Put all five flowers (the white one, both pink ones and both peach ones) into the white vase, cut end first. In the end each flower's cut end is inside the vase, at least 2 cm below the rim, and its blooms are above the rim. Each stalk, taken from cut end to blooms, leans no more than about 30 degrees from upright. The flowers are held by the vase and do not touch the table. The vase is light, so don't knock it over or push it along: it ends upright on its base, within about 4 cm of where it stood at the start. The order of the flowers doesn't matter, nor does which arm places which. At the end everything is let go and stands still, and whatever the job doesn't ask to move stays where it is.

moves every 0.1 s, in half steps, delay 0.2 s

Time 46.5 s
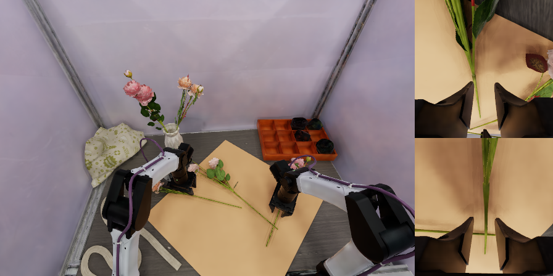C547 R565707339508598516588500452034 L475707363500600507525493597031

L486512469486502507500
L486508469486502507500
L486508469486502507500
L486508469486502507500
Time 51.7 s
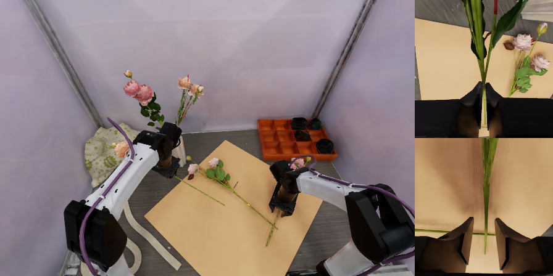C547 R565707339508598516588500452034 L459664359478591534547479586005

L472382502530524526496
L473380504530522526496
L475382505531522527496
L477380506531522527496
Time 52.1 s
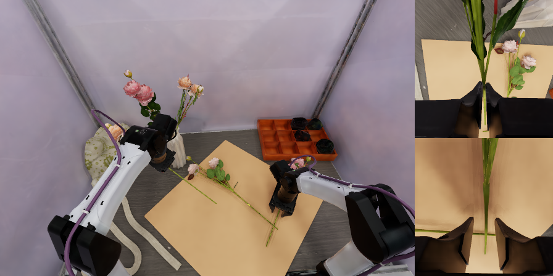C547 R565707339508598516588500452034 L455649360474584548558474577005

L480378506531522527496
L482376510531522527496
L483376511532522529496
L485380513532522529496
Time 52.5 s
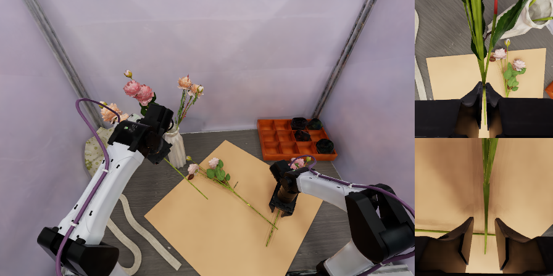C547 R565707339508598516588500452034 L454637362471575560567471569005

L487382516532522529496
L490380521534522528496
L496376529538522527496
L500378539540522526496
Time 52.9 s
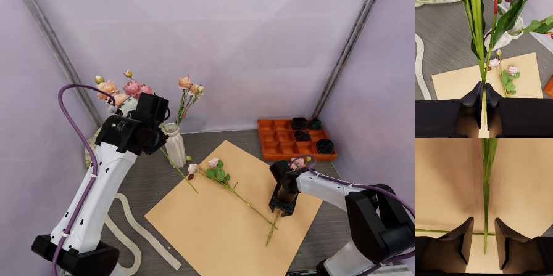C547 R565707339508598516588500452034 L452621364470562572578472556005

L504384548540524526496
L508384555540524526496
L511386563541524528496
L513386569544526528496
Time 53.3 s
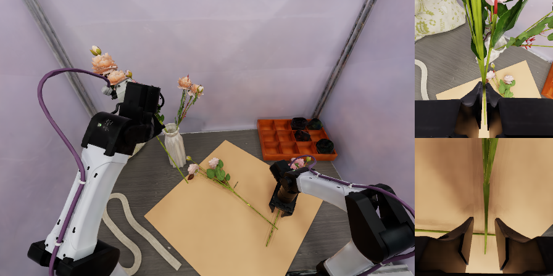C547 R565707339508598516588500452034 L452607368472548583586474543005

L514390573545526527496
L515390579548528528496
L518394590550532527496
L518400597551532526496
